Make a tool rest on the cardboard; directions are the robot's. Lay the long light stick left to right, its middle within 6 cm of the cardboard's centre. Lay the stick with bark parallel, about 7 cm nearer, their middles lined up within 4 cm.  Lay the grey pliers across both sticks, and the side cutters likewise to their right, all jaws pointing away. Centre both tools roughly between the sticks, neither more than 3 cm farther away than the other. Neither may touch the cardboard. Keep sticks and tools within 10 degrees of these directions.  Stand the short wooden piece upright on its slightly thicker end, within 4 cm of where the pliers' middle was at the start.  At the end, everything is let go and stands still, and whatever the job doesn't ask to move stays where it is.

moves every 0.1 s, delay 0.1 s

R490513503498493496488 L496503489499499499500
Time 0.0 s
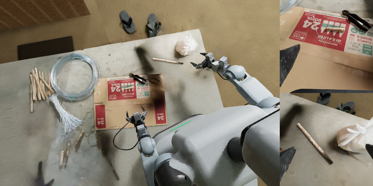C581 R598762355446560559574502567102e684693239 L489765265472562573594501534101e533683128

R480525507496487492488 L492505478497499499500
R467540514496479486470 L484511458494498499491
R458552516496473482477 L479513445493498498491e490466480
R454557518497472481464 L476516435491497497486e489461479
R455557520499473481475 L475518431490497497491
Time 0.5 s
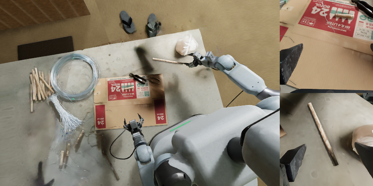C581 R584780359444575536548493588071e680696263 L483769249473568568593500537093e532673123

R460552517500479485474 L475517431491497497488
R465546516501484488485 L473518430490497497492
R478536511500492493491 L473518430490497497488
R486525508499497498500 L473517430491497497492
R497513504 L474517429491497497488
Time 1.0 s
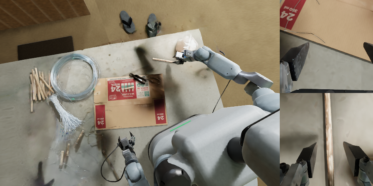C581 R568802365452585522519486597041e659702288 L471777216475579556591500542076e528658117

R500505501 L473517429490497497491
L474517430490497496488
L473517430491497496491
L473517429491497497488
L473517428491497497492
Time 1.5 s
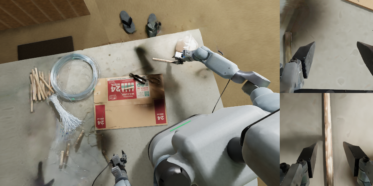C581 R568804366453585521518486597041e657702289 L460785183478588542589500546060e523650115

L474518430491496496488
L473520431491496496492
L476527449493497497491
L478534466495498498495
L488531488
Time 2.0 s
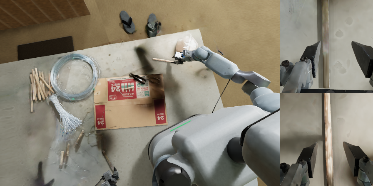C581 R568804366453585521518486597041e657702289 L448796154482594529586500550045e514651116

L493524499
L498512503
L499504501
hold
hold
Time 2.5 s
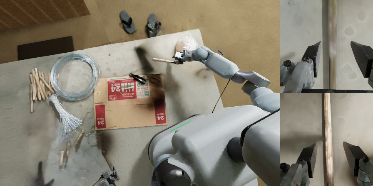C581 R567804366452585521518486597041e656703289 L445803153483594528586500551043e510659118

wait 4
R494511502500500500488 L501511506
R488521504500500500488 L502523511
R487524504500500500489 L501526513
R491522505500500499495 L499523509500499500500
R495517505 L497518506
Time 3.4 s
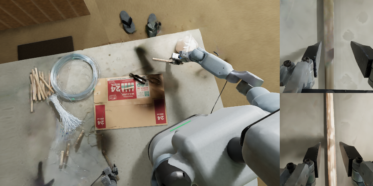C581 R563811367452585521517486598029e650705290 L446811156483594528586501551043e509665121

R495512504 L498514505
R499506504500501500472 L499507502500499500460
R501502502500500500472 L500502500500499500460
R502500501501500500481 L501501499500500499467
R501500501501500500488 L501501499500500499485
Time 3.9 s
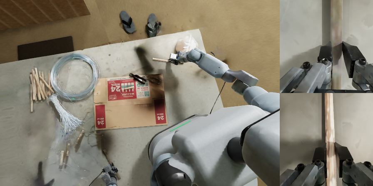C581 R561815368452586520517486598013e645706292 L444815158482594528586501551015e508670123

R501500501500500500488 L501500499500500500485
R501500501500500500488 L501500499500500500485
R500489501 L501490499
R500478500 L501479499
R499470500 L499471500
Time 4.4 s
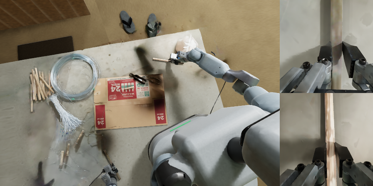C581 R562813368453586521517486598013e647705292 L445813158483595528586500552015e508668122

R498469501 L498468502
R498475501 L498474502
R498482500 L498481502
R498491499 L498491502
R499497500 L498496502
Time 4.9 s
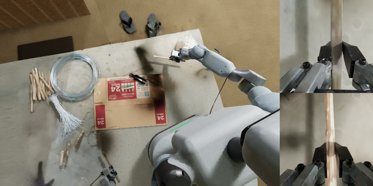C581 R561802368453585521517486597013e653703291 L445803157483595528586500552015e510659118

L499498501
L499498501
L498498501
L498499501
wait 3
R493499491500499500490 L502499507500503500490
R485499482500498500490 L505499513500506500490
R469499466500494500490 L511499524500510500490
R460501454500492500490 L516500530500513500490
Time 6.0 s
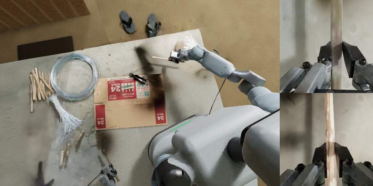C581 R558801364452586520516486598013e652704290 L446802161484595529588501547016e509658118

R453500446500491501490 L520500539500517499490
R453500444500490500490 L521500542500518499490
R452499444500490500490 L522499545501519499490
R452498445500490501490 L522499545501519499490
R453499445500491501490 L522499546501519500490
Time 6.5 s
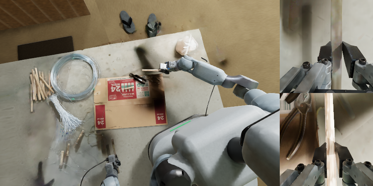C581 R536801340450586513501486599013e646709286 L454801180493595531598501519016e500657120

R454500445500491500490 L522499546501519500490
R453499444500490500490 L523499546500519499490
R453499446500490500490 L522499545500519499490
R453498448501491501490 L522498546501519499490
R454499447501491500490e468509488 L522499544501519499490
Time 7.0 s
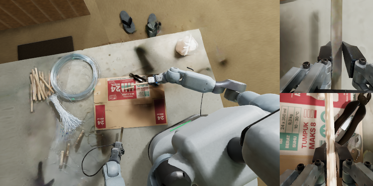C581 R513801313448586505486486598013e634713282 L464801201504595532599501485016e488659126

R458501448500491500490 L520499542501518500490
R459501450499492500490 L518499538500516500490
R468504461500493500490 L517499532500513499490
R472505467500494500490 L513499528501511499490
R481516477501496499490 L510500520500508500490
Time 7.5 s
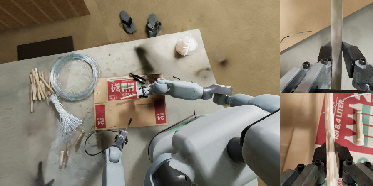C581 R494801291448585497473486595013e619716277 L472800219513595530591500459016e477663135

R485524482501497500490 L507500515500506500490
R495526490 L506499510500505500490
R501524496e492499502 L504499506500503500490
R502519499e494498505 L503500503
R501515500 L502501501
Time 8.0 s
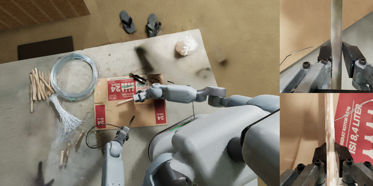C581 R489811285448585496471486595013e612717275 L475800225515595529587501452016e474666138

R500508500
R500503499
hold
R499499499
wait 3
R499499499500500500520
R499500499500500500520
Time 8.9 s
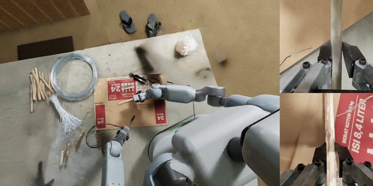C581 R489813285448585496470486594013e611717276 L475800225515595529587501451016e474666138

R500500500500500500517
R500500500500500500506
hold
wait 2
R505486500
R509472501
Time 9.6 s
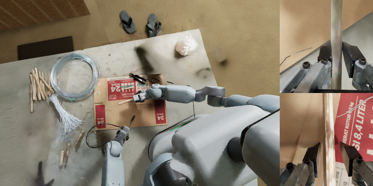C581 R489813285448585497470486594031e612716276 L475800225515595529587500451016e474666138

R517461503
R522457504
R536467511 L506500513500506500490
R544476517 L512500527500512500490
R556485523 L519499548501520500490
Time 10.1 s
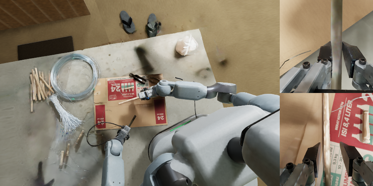C581 R502797288448585496470486594031e629714281 L477801228517595527584500446016e473669141

R559486524 L524500561501526500490
R561487525 L526499569502528500490
R561487525 L527500570502528500490
R561487525 L524502563501525500490
R561487525 L521503556501521500490
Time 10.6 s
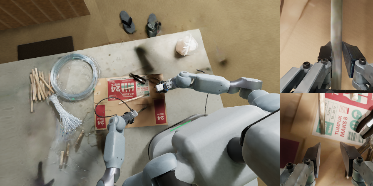C581 R532791300448585496470486594031e656705284 L490801256528595517552500414016e468686162

R562488525e547472495 L513512540501515500490
R562489525e544470493 L509521528500511500490
R562489526 L503525511499505500490
R563489526 L501523504
R557490524 L497519498
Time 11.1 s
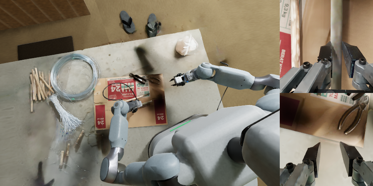C581 R563785313448585496470486594031e678689283 L496809271531594511533501406016e471698181

R552492521 L499514499
R538494516 L499507501
R530497513 L500502501
R517498507
R513500505
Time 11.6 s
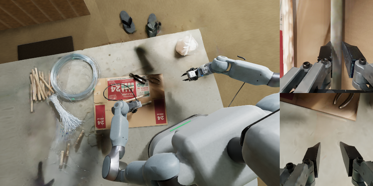C581 R582782320448585496470486594031e689676283 L496814271531595511533500406016e472700182

R506500503
R504501502
R501500502
R501500502
R501500502
R501500502
hold
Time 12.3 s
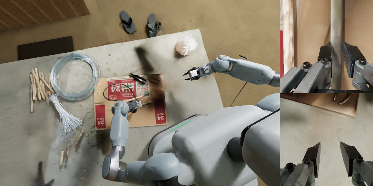C581 R584782321448585496470486594031e690674283 L496814271531595511533500406016e472700182

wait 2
L500500500500500500520
L500500500500500500520
L500500500500500500518
L500500500500500500506
hold
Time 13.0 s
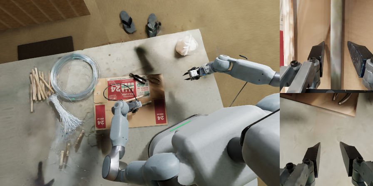C581 R585782322448585496470486594031e690674283 L496814271531595511533500406034e472699182

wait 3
L497485499
L494470498
L491459505501492497500
L494457512502484495500
L496471521504475492506
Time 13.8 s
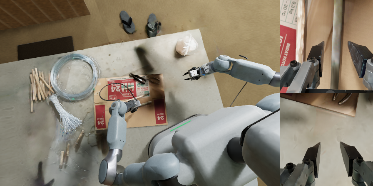C581 R585782322448585496470486594031e690674283 L494802272533593514540500408034e470697178

L500484527505469490506
L503495527504466491509
L504497528503466492506
L505497529501466493508
L503496530500465494505
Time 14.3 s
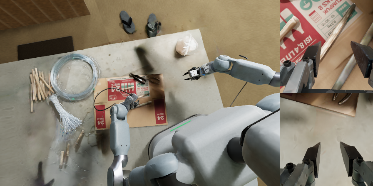C581 R585782322448585496470486594031e690674283 L494795287530587539583496444044e482702171

L505495531498466494508
L505496529496465494505
L502496519497479496500
L501500514497481495505e638528561
L498499509497485495505e598515552
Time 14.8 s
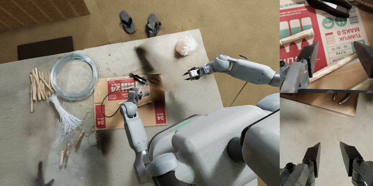C581 R585782322448585496470486594031e690674283 L495794301515585551599490487053e514716176

L502502501498489494500e554504530
L498501498499495497500
L496500498
hold
hold
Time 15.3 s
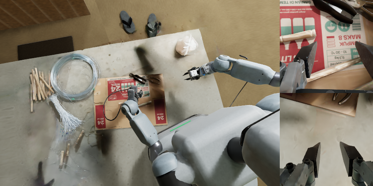C581 R585782322448585496470486594031e690674283 L495794302513585551599486499057e536720187

L500501505505494501500
L500501510509488502500
L505504512512480503500
L505503518515474503500e508492470
L509505520510471501507
L509508522503469498507
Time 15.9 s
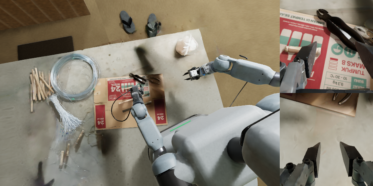C581 R585782322448585496470486594031e690674283 L493792310488573568594487531057e539718181

L512505529495470494509e482509530
L511502532489472492505e469512551
L507499532482476492506
L505499530477479491500
L501501528479484492500e455494586
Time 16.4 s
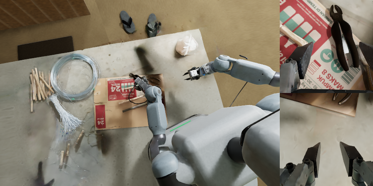C581 R585782322448585496470486594031e690674283 L496796320468586539563489577068e530721198

L495506525483487493500e457485577
L490516512489493497500
L487517508495498501500
L495514499
L499506499e490498503
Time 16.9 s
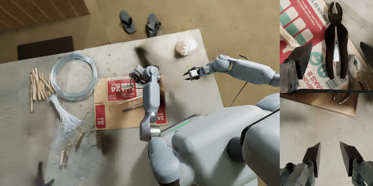C581 R585782322448585496470486594031e690674283 L494801328471594516550501587069e516717226

Le491499501
L497500500
hold
hold
hold
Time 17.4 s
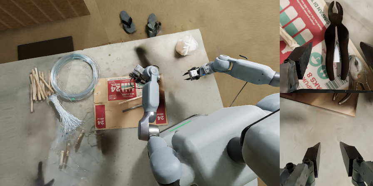C581 R585782322448585496470486594031e690674283 L494801328471594516550501587069e514716227

hold
L500513502
L499525504500499500500
L497528503
L496524503e484493513
L495518502e480492511
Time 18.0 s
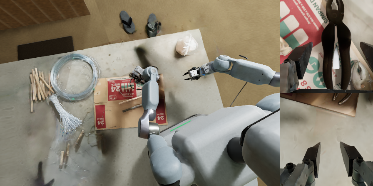C581 R585782322448585496470486594031e690674283 L494810330472595516549500587069e514715230

L491513502
L496507501500501500460
L499502500500500500460
L500500501500500500460
L499500499500500500460
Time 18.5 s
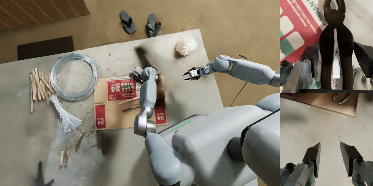C581 R585782322448585496470486594031e690674283 L493814330471595516549501587047e509713233

L500500500500500500460
L500500500500500500460
L500490500
L500479500
L500470503e484498494
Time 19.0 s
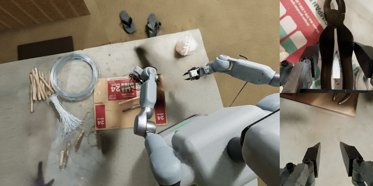C581 R585782322448585496470486594031e690674283 L492812330471595514549502587047e509713232

L500468504e481497495
L498473505
L501480506
L501490503
L499496501e492497501
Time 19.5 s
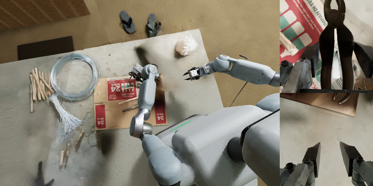C581 R585782322448585496470486594031e690674283 L493801330471595515549501587047e504713230

Le493497501
L498497502
L500497503
L500497503
L501498502
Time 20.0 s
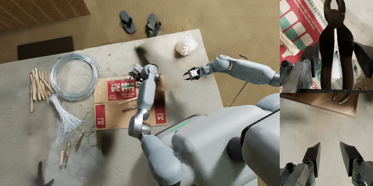C581 R585782322448585496470486594031e690674283 L492801330471595515549501587047e502712230

L501499502
hold
hold
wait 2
L505499487500506500490
L510498474500513500490
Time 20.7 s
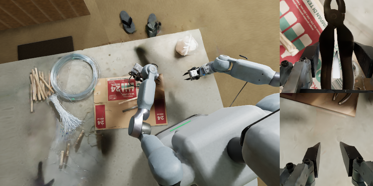C581 R585782322448585496470486594031e690674283 L493800330472595516550501586047e501712228

L518499453500521500490
L525498443500527500490
L529497437500530500490e458489435
L530495437500531499490e454480441
L526497443500527499490
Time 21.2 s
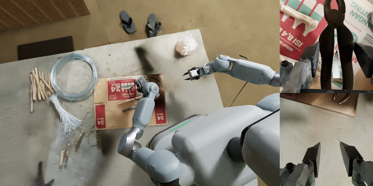C581 R585782322448585496470486594031e690674283 L501800306480595526581501559047e487712204

L524500450500523500490
L518511464500517500490
L513521473499512500490e481485494
L505523484499506500490e487491505
L498521493
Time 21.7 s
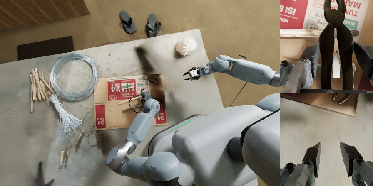C581 R585782322448585496470486594031e690674283 L511804288490595531595500531047e475704190

L496516499
L498514499
L499508500
L499503499e497498505
Le496498504
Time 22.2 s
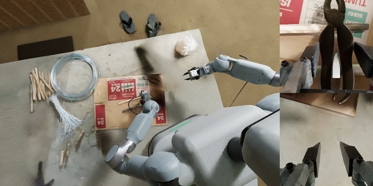C581 R585782322448585496470486594031e690674283 L510811287490595531595501530047e474703192

L498500500
L498500500
hold
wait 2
L499500499500499500520
L499500499500499500520
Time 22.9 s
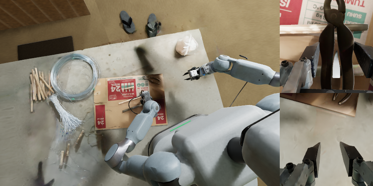C581 R585782322448585496470486594031e690674283 L510811287490595531595501530047e474703193

L500500500500500500518
L501500499499500500507
hold
hold
hold
